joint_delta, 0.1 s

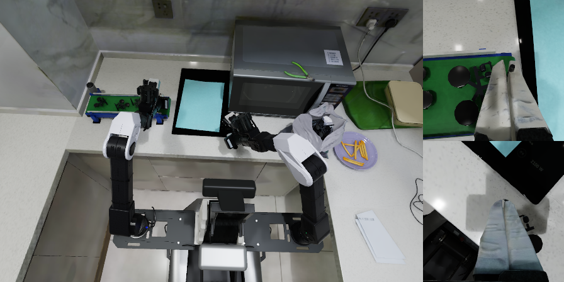R joints 38 123 -69 -3 0 0, 380 -30 92, 50 39 -77, 61 -79 0, 4. L joints -5 129 -72 -26 -3 -2, 545 285 138, 86 -9 -51, -11 -99 0, 4. Camera -105 49 970, 46 0 -89, 3 -100 2

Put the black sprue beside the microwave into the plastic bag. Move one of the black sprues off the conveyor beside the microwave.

R468459513525493504496 L470480543475495502496
